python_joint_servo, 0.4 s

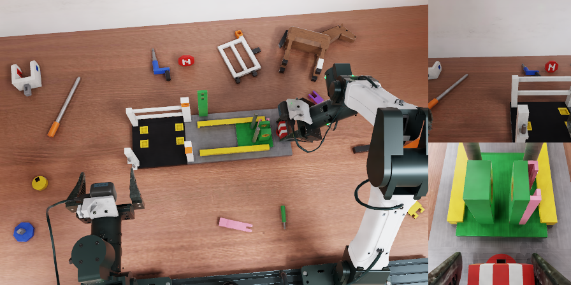R joints -5 126 80 -50 -46 -98, 376 -159 38, -2 71 -70, 100 2 -1, 50. L joints 4 1 0 -5 2 3, 243 260 187, 99 3 -10, 3 -100 -4, 96. Camera 49 61 910, 33 -4 -94, -8 -100 1
right.servo_j([-0.090, 2.195, 1.394, -0.877, -0.795, -1.708])
right.gripper.move(0.050)
left.servo_j([0.066, 0.010, 0.004, -0.087, 0.041, 0.046])
left.gripper.move(0.096)

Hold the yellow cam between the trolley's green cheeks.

right.servo_j([-0.134, 2.175, 1.437, -0.974, -0.783, -1.778])
right.gripper.move(0.051)
left.servo_j([0.119, 0.179, 0.122, -0.160, 0.032, 0.053])
left.gripper.move(0.062)
